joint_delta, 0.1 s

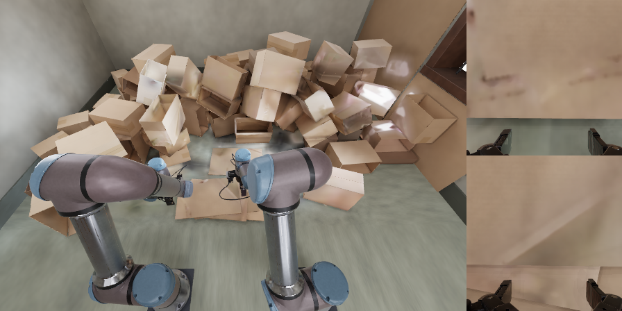R joints 103 -57 112 -144 -90 99, 511 -25 50, -1 0 -100, 100 9 -1, 87. L joints 86 -67 129 -151 -90 -98, 459 379 55, 0 0 -100, -100 -8 0, 88. Camera -100 6 1046, 66 2 -75, -1 -100 -3

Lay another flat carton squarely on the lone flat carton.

R502496506497500501499
